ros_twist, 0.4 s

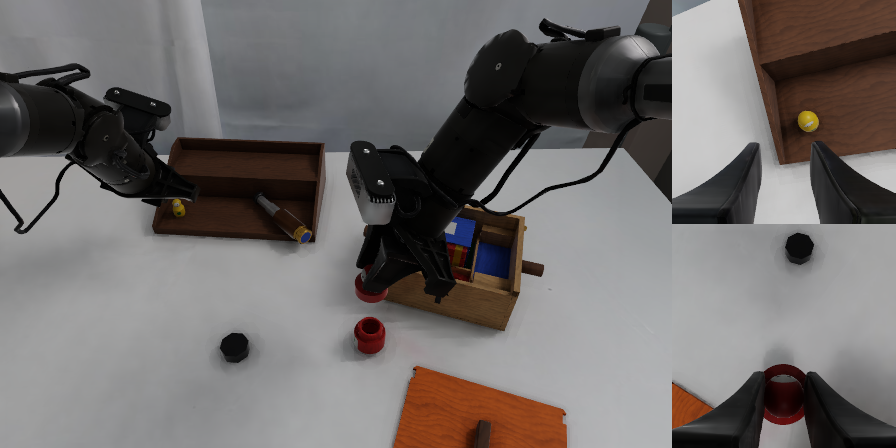R 333 -41 129, -10 48 -87, 98 19 -1, 22. L 520 254 93, 58 8 -81, -21 -95 -24, 29. Camera 16 -10 485, 74 1 -67, 1 -100 -1

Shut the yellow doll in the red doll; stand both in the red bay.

right_twist: {linear: {x: 0.000, y: 0.000, z: 0.000}, angular: {x: 0.00, y: 0.00, z: 0.00}}
right_gripper: {position: 0.000}
left_twist: {linear: {x: 0.029, y: -0.019, z: -0.057}, angular: {x: -0.33, y: 0.53, z: 0.27}}
left_gripper: {position: 0.029}
